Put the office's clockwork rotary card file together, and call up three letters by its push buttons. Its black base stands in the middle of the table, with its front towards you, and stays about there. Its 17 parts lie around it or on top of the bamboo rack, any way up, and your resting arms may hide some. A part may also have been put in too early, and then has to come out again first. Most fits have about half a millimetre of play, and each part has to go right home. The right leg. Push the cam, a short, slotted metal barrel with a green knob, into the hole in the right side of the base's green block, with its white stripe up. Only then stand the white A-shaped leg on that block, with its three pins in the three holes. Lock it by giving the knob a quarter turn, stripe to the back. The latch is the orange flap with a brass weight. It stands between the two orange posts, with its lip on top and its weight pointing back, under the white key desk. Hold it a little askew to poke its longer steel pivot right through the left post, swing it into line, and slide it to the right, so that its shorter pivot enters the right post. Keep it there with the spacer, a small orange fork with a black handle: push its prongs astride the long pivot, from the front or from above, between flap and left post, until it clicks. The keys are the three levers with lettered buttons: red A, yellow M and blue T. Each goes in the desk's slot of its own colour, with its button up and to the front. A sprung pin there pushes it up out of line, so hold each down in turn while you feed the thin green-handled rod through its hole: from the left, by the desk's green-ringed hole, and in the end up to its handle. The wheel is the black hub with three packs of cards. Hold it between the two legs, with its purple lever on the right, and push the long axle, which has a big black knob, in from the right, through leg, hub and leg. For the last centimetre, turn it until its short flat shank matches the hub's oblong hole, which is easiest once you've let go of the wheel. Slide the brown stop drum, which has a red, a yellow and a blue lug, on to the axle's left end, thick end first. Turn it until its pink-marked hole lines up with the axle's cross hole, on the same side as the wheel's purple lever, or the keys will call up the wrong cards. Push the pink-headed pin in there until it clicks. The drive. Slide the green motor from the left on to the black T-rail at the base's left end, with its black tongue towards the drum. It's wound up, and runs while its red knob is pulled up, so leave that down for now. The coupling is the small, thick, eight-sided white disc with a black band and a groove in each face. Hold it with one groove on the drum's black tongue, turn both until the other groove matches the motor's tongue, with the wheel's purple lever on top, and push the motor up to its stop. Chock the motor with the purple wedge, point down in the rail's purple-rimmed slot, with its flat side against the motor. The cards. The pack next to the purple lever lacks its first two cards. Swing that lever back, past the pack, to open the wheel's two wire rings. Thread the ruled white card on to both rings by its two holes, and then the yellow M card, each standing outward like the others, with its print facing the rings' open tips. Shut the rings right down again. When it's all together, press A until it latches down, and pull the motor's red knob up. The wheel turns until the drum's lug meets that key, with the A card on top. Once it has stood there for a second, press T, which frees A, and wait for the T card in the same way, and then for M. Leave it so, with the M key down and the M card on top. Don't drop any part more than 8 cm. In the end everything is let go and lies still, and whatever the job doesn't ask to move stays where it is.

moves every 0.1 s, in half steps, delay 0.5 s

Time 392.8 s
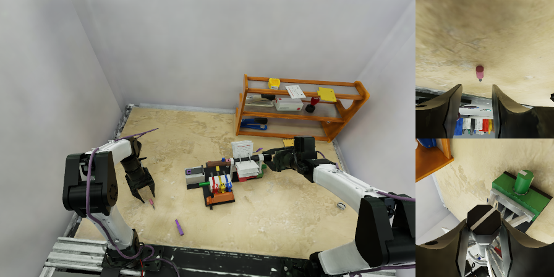C553 R562681367477573565513568428038 L440700327515596476584500554039

R496500496 L506518506
R496500496 L505512510
R496500496 L503510512
R496500496 L503508512506502502500
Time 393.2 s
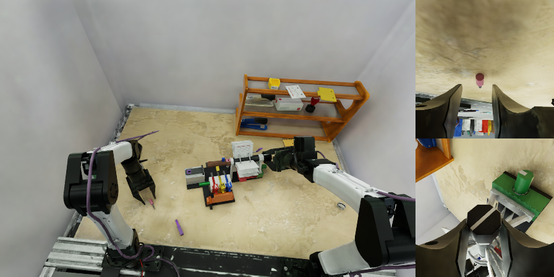C553 R562681367477573565513568428038 L440703327515596477584500555039

R496500496 L503506510
R496500496 L503506508
R496500496 L502504504
R496500496
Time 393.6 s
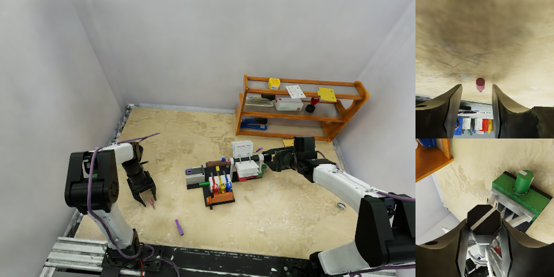C553 R562681367477573565513568428038 L440705326515596476584500554039

R496500496
R496500496
R496500496
R496500496
